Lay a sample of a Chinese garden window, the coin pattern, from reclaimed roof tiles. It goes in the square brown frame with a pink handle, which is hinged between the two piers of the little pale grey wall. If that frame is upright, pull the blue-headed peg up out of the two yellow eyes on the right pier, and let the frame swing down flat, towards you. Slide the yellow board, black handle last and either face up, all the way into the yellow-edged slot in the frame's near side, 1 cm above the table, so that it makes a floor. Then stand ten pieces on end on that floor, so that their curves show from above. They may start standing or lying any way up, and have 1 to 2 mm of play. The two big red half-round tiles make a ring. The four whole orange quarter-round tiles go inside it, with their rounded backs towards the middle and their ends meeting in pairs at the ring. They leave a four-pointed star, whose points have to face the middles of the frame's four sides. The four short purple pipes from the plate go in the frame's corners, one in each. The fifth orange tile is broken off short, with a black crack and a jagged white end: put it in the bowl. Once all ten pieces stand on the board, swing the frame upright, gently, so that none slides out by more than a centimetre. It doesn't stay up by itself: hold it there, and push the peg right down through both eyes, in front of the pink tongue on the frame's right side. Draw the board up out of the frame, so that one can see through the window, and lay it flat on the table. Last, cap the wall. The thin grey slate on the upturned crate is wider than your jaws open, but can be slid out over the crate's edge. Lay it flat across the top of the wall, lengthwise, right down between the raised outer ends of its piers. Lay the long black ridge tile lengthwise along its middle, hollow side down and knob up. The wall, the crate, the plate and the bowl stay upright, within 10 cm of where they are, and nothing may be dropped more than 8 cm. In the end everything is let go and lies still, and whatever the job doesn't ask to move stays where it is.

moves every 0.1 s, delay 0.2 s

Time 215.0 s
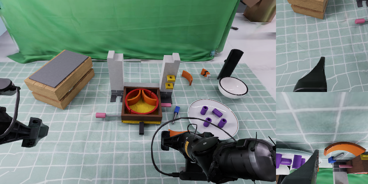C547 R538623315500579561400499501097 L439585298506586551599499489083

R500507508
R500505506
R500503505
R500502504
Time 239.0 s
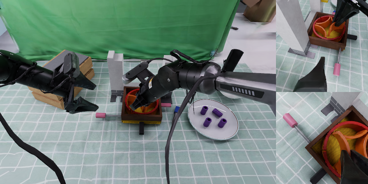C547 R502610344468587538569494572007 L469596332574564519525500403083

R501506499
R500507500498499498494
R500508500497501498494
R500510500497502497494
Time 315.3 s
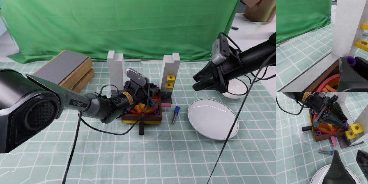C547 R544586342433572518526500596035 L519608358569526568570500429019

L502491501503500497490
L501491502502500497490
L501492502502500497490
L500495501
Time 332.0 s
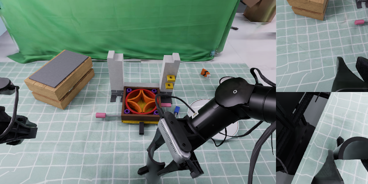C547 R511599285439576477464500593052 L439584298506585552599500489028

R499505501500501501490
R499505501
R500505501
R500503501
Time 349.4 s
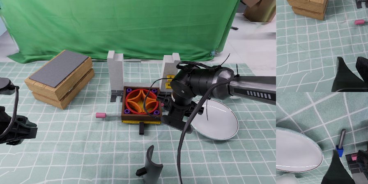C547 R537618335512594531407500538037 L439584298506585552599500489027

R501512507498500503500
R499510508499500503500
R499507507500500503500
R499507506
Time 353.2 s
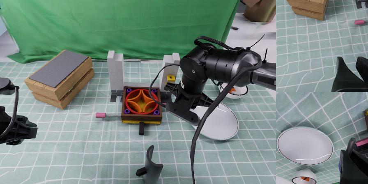C547 R541603329515596522417500556008 L439584298506585552599500489027

R526513442503538500492
R526529452504535498492
R521541465504527496492
R514545477505520497492
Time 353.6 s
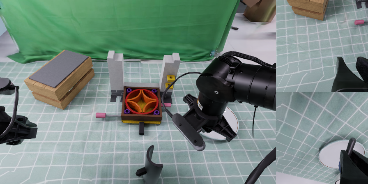C547 R549603307524596514448501586008 L439584298506585552599500489027

R507539487505512498492
R504533492503508499492
R501525497503504500492
R500521499503502501492
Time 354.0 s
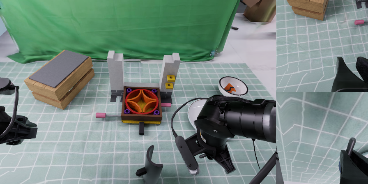C547 R555617298531595509469501595008 L439584298506585552599500489027

R498512502
R497504503
R496498504
R497497504
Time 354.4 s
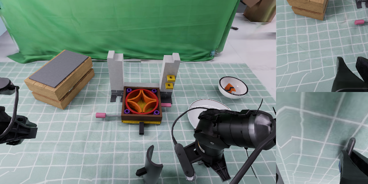C547 R557626297532594508474500597008 L439584298506585552599500489027

R497497503
R497497503
R498497502
R498497502
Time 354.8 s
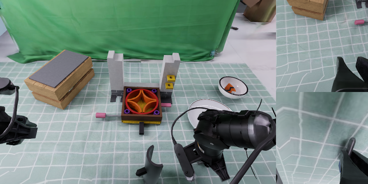C547 R556626297532594509473500596008 L439584298506585552599500489027

R498498502
R498498502
R498498502
R499498501
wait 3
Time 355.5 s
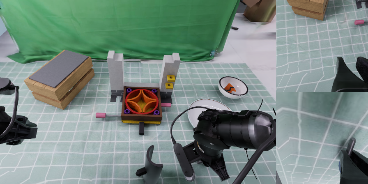C547 R556625297532594510473499596008 L439584298506585552599500489027

hold
R500503500500502500492
R501506500500503501492
R501506500500503501492
R501508498499503501492
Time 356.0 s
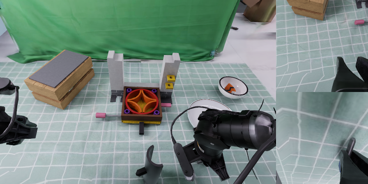C547 R556625297531594510473498596008 L439584298506585552599500489027

R503510497498504500492
R504511496498504500492
R505512496498503499492
R505510495498502499492
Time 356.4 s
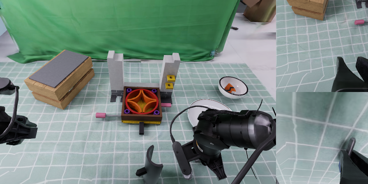C547 R554626298529595511475496597008 L439584298506585552599500489027

R505508495497502499492
R505506496498501498516
R505506496498501498516
R505505496498501498512
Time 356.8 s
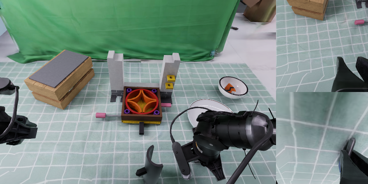C547 R554628298529595511477496597010 L439584298506585552599500489027

R505505496497501498500
R504504496
R503503497
R503503497
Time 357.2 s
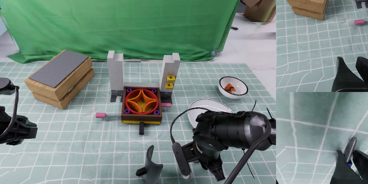C547 R555628298529595510477496597023 L439584298506585552599500489027

R503503497
R503503497
R503503497
R503503497
R503503497
R503503497
R503503497
R500490498499500500500
R496477499500500500500
R499471497500509501500
R501469496501518504500
R507476494501529505506
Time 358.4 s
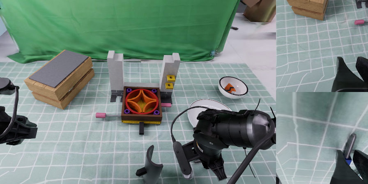C547 R555625298530595510478497598023 L439584298506585552599500489027

R512482493500538506506
R513485493500542507506
R512485492500544507500
R509485492500544507506
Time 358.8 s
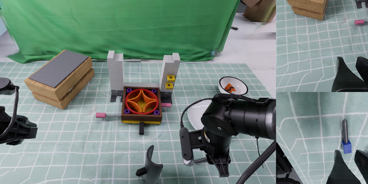C547 R558619297528596501509496600030 L439584298506585552599500489027

R508485492500544507500
R506486493499543507505
R505487493499543507500
R503489494498543507505
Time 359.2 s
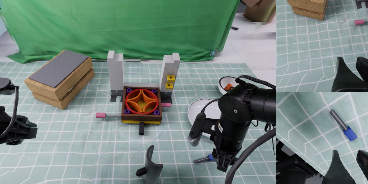C547 R562615295520597489555498583037 L439584298506585552599500489027

R501491495497543507500
R500493497495543506505
R499494498495543506500
R498496500494543506500
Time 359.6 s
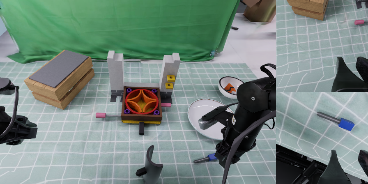C547 R564613293508598481585504553042 L439584298506585552599500489027

R498498500493543506500
R498500502491542506500
R498502502490542506500
R498503503488542506500
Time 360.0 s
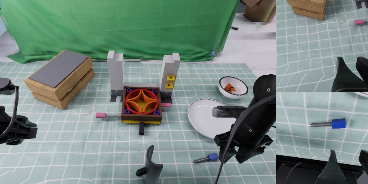C547 R565613294490596475599511501045 L439584298506585552599500489027

R498504504488542507500
R499506505487542507500
R500507506487541507500
R501507509486541506500
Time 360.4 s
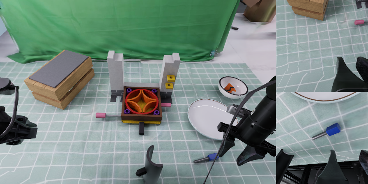C547 R566614296474593474591513460045 L439584298506585552599500489027

R502508511487541506500
R503507512488538506500
R504507511488535506500
R503505509491527505500
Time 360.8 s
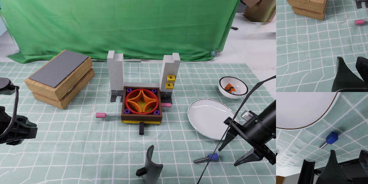C547 R568617298455586477558508419045 L439584298506585552599500489027

R502504507493521504500
R499502504496513503500
R498500503498507502500
R498500501499503501500
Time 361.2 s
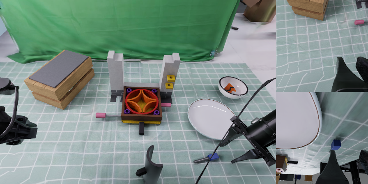C547 R570619301446582483532501405045 L439584298506585552599500489027

R498500501
hold
hold
hold
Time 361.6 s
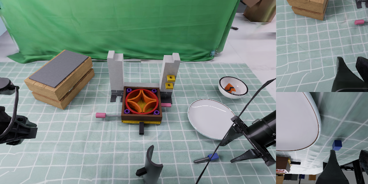C547 R569619301445582484529500404045 L439584298506585552599500489027

hold
hold
hold
hold
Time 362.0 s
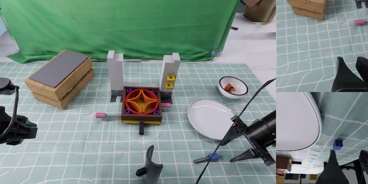C547 R569619301445582484528500404045 L439584298506585552599500489027

R492507500499502500500
R487513500499504500500
R487512500499504500500
R488511500500503500500
R489510500
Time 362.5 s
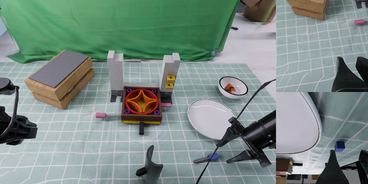C547 R567622301444581485525499403045 L439584298506585552599500489027

R491509500500501501500
R493508500
R494507500
R494507499
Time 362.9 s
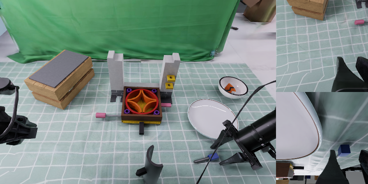C547 R564625301443581486521498402045 L439584298506585552599500489027

R495507499
R495507499
R496508499
R497506499
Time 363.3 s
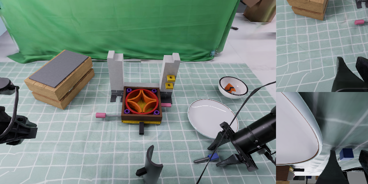C547 R563627301443581486520498402045 L439584298506585552599500489027

R499505499
R500505498
R500505498
R500505498
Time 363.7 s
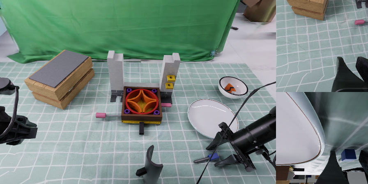C547 R562628301442580487521499402045 L439584298506585552599500489027

R500505498500499499460
R500505498500499499460
R501505498500499498470
R501505499500499498485
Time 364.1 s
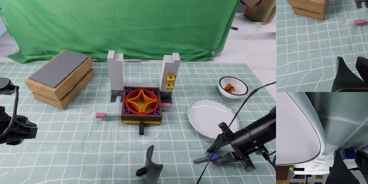C547 R561628301442580487521499402023 L439584298506585552599500489027

R501504499500499498485
R501504499500499498485
R502504499
R501504499
R501504499
R501504500
R501504499
R501504499
R501504499
R501504499
R501491500500499499490 L502502506499505503500
R500477500500500500490 L504503513498510507500
R501466493504493495490 L508507524497519512500
R501456485508485491490 L512509532498525516500
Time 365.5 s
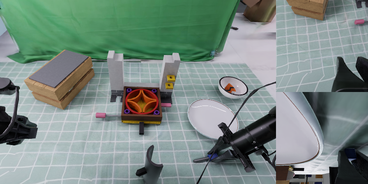C547 R561628301442580486521498402016 L439584298506585552599500488027

R505457483512477484490 L516513539498531519500
R511462484515473480490 L520516541498534521500
R515468500518472478490 L524520541498536521505
R517472514520473478490 L527524540498536520505
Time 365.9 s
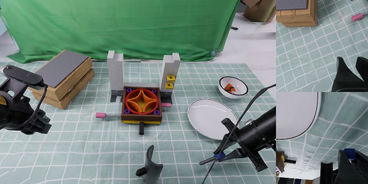C547 R562616297454588486536504407016 L443588307505590544591514460027

R514472530523473478490 L531526537499537519505
R512471540525474479490 L534529536499537519500
R506466550528474480490 L537532532500538518500
R501462555529474481490 L539534529500538518500
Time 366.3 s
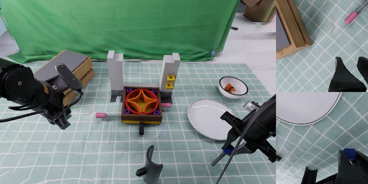C547 R566609301479598495566510425016 L451597319503593537563528427032

R493455558530474482490 L537534524500535516500
R488451560531473483490 L535532520500532514500
R480448560531474484490 L527526514500525510500
R475447560530475485490 L521519510500519508500
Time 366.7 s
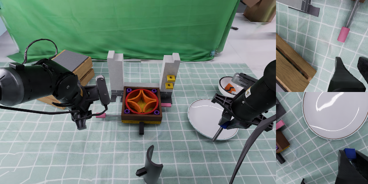C547 R564599318496598521586514451016 L462609327500594534523533408033

R468449559529477487490 L513511507501511505500
R463451559528479488490 L507505505501506502500
R457457557526481490490 L504501504502503501500
R454462556525482492490 L503500503
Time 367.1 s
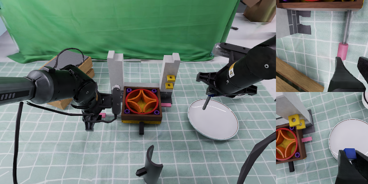C547 R554585337500587549598510481016 L468615330499595532503532405033

R456469548521485495490 L503500502
R459473540519488497490 L503500502
R469479529514491498490 L502501502
R477483521512493499490
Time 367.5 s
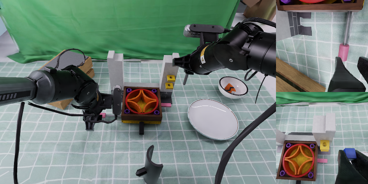C547 R539578354495574567600504504016 L468615330499594533501533406033

R486489514508496500490
R493493509507498501490
R497491506505500501490
R499489504504500501490
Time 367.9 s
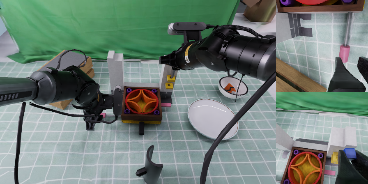C547 R530578359490568572599501512016 L468616330499594534500534406033

R501489503503500500490
R501488503503500500490
R501488502503500500490
R501487502504500500490
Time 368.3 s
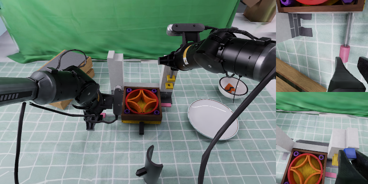C547 R530579360490568573599501512016 L468616330499594534500534406033

R501488502503500500490
R501489502
R500491501
R501493500
R501496499
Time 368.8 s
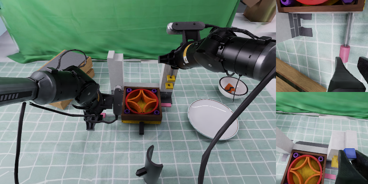C547 R530578361490566574599501512016 L468616330499594534501534406033

hold
hold
hold
hold
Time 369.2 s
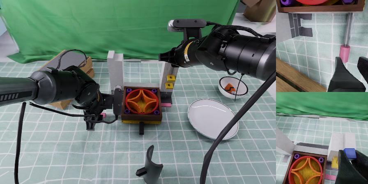C547 R530576361490565575599501512016 L468616330499594534501534406033

L501505502500501500500
L501510505
L501511506
L500510505
L499508505
L499507505
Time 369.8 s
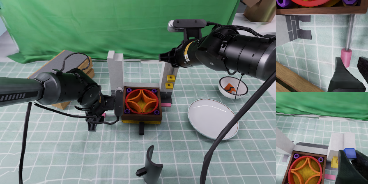C547 R530576361490566575599501512016 L469619331499594534500534406033

L499507504
L498508504
L498507504500500499500
L497505503
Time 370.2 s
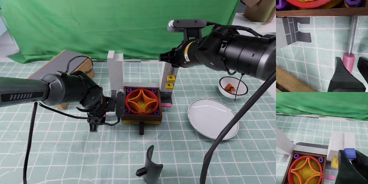C547 R530576361490566575599501512016 L470621332499594534499534406033

L497503501
L497501500
L497501499
L497502499499500500468
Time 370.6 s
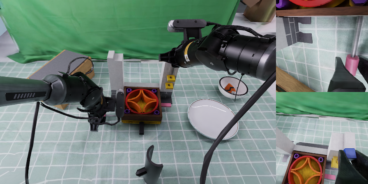C547 R530576361490566575599501512016 L470622334500594535499535406033

L497502499499500500468
L498501499499500500481
L498501499499500500482
L498501499499500500482
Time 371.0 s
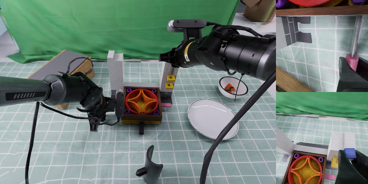C547 R530576361490566575599501512016 L470622334500594534499534406020

hold
hold
hold
hold
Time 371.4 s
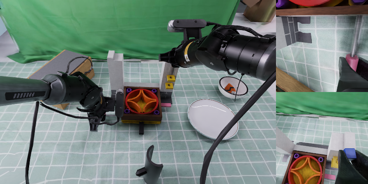C547 R530576361490566575599501512016 L470622334501594534499534406020

L499492499502500501490
L499484498503500501490
L500476498505499500490
L500470499506500501490
L500467501507500500490
L499466503507499500490
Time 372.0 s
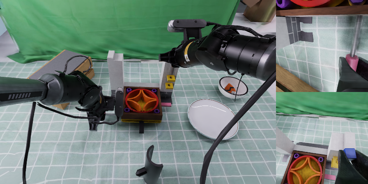C547 R530576361490566575599501512016 L470620333501593536499536407020

L500465506507499501490
L500465508507500501490
L500465510507499500490
L500464513508500500490
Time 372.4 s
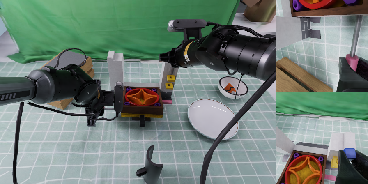C547 R530576361490566575599501512016 L470613334501592540499540408020

L500464515508500500490
L500464518509500500490
L500465521510500500490
L501465523510500500490
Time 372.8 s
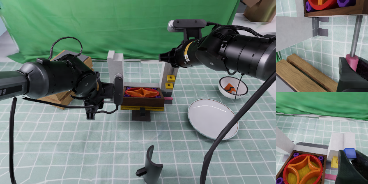C547 R530576361490566575599501512016 L470605336500590544499544410020

L501466526511500500490
L501466528511500499490
L501470529510500499490
L502473530510500499490
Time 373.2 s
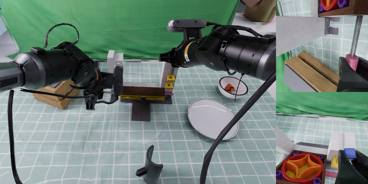C547 R530576361490566575599501512016 L469598341500587549499549413020

L502477529509500499490
L502481527508499499490
L502486524507499499490
L502489520506499499490
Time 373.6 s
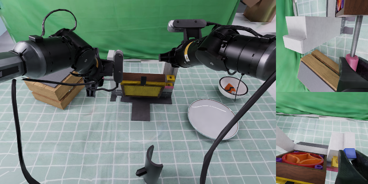C547 R530576361490566575599501512016 L469592349500583556498556417020

L502491517506499499490
L502493516505499499490
L502495512504499499490
L501495512503499499490
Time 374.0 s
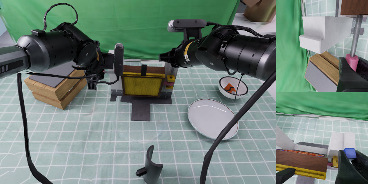C547 R530576361490566575599501512016 L470589354500581559499559419020

L501496512503499499490
L501496511503499500490
L501497511503500499490
L501497512503499499490
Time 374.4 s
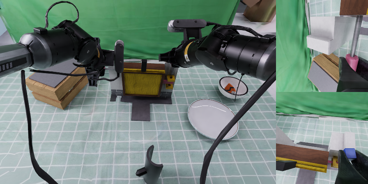C547 R530576361490566575599501512016 L470588357500579561499561421020

L501497511503499500490
L501498508
L501499505
L501499503
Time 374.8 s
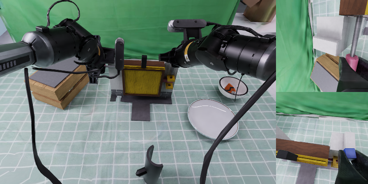C547 R530576361490566575599501512016 L470587360501578563499563422020

L501500503
L501500503
L501500502
hold
